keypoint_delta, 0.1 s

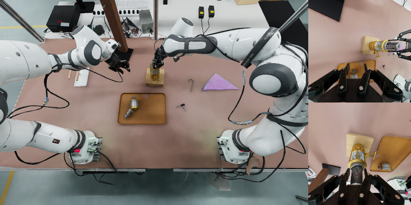R -9 732 572, -49 87 -6, 12 0 -99, 52. L -205 711 498, 40 91 0, 91 -40 1, 52. Camera 935, -1 94 35, 100 1 0

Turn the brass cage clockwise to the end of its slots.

R503508489508500481487500562 L500500500504498500496502500
